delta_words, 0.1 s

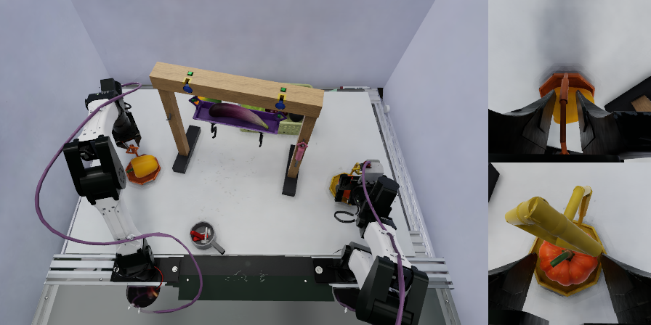R 376 897 436, -1 49 87, 100 2 -1, 92. L -382 859 577, -12 97 23, 89 0 45, 30. Camera 944, 1 86 51, 100 -1 0

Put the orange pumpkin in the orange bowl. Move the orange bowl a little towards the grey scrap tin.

R down 2 away 5 tipaway 1 cw 1 tipright 1 close 1 L down 9 near 3 tipnear 1 ccw 1 open 1
